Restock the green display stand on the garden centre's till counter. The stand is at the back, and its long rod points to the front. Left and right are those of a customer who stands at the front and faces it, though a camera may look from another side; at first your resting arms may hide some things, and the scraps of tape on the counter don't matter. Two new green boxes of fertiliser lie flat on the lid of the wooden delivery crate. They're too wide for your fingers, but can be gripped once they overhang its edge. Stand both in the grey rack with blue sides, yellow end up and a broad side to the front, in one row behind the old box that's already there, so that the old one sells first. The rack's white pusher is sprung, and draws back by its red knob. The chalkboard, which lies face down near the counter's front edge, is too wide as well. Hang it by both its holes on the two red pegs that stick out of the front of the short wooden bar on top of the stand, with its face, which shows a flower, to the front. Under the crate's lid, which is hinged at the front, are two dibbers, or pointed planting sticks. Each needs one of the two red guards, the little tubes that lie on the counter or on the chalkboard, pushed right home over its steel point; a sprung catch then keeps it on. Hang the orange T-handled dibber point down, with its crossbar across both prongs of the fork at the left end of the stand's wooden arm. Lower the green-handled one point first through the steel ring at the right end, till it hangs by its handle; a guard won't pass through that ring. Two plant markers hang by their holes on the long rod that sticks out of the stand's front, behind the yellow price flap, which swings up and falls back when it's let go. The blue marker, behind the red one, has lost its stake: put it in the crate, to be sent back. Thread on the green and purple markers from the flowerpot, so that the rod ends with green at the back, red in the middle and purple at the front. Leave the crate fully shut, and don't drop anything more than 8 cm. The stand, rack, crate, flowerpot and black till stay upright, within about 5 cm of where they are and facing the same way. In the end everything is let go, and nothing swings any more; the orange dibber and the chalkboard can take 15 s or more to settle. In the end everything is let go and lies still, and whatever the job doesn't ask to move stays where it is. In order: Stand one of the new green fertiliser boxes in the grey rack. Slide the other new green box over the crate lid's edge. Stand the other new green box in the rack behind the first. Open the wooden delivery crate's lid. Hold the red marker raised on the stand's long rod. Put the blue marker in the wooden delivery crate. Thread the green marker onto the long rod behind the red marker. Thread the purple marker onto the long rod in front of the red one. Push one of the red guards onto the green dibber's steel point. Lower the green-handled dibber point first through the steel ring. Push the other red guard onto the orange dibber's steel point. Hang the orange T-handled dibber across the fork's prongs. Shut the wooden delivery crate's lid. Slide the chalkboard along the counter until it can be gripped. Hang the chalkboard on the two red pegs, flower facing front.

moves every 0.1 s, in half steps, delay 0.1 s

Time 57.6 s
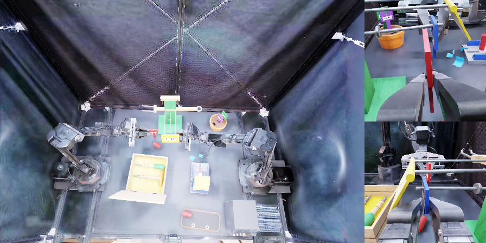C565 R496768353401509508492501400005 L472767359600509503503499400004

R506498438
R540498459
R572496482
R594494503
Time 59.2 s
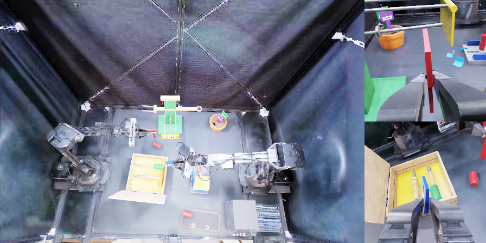C565 R497764313421562502473469409005 L472767359600509503503499400004

R418516418438502443496
R418530430436498442496
R420542444436496442496
R435556464448496456496
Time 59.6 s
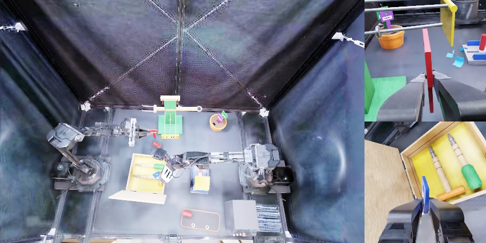C565 R482769298448582475457450425004 L472767359600509503503499400004

R447562476462496468496
R460568480479498485496
R470572479491498495496
R482560487
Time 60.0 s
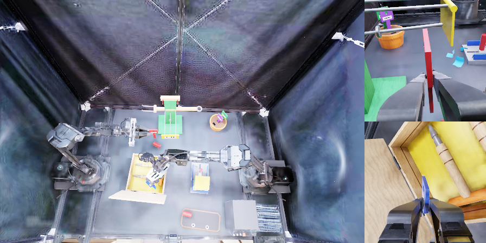C565 R473785293465583456446444437004 L472767359600509503503499400004

R490548489
R497524494500498502514
R502508498500498500514
R504498499500498502511
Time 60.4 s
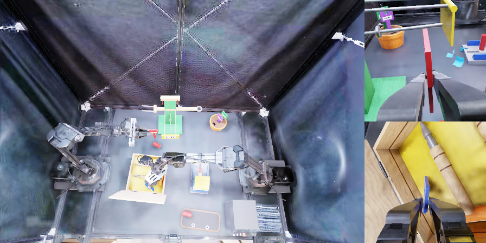C565 R471791292464582456447443437011 L472767359600509503503499400004

R504494499
R504494499
R502492500
R502490500
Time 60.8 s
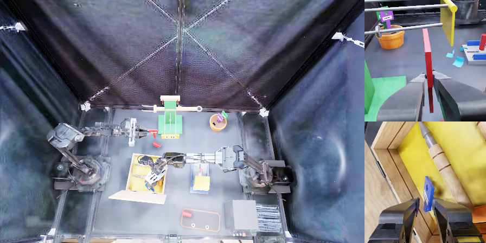C565 R471792292464582456447443437017 L472767359600509503503499400004

R502490500
R502490500
R500488500
R500490500
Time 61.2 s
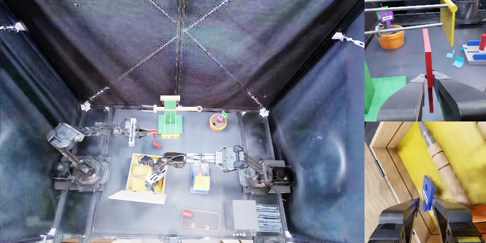C565 R472792292465582456447443437017 L472767359600509503503499400004

R498494500
hold
hold
hold
R506460509
